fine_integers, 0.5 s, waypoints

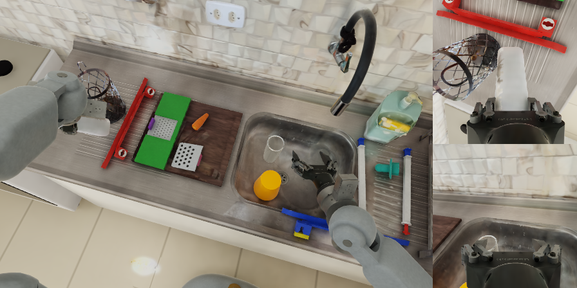R 573 -75 219, 80 29 -53, 28 -96 -10, 84. L 460 623 280, 21 44 -87, -93 -19 -32, 52. Camera 173 102 1025, 40 11 -91, 27 -96 0
57293,-7482,21945,-25481,-2951,-13920,8427,45972,62267,27995,-21031,15983,1368,5198

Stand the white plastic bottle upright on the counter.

58846,-1836,17619,-26744,-4253,-12135,8352,43035,74547,26757,-18670,17204,5640,4538
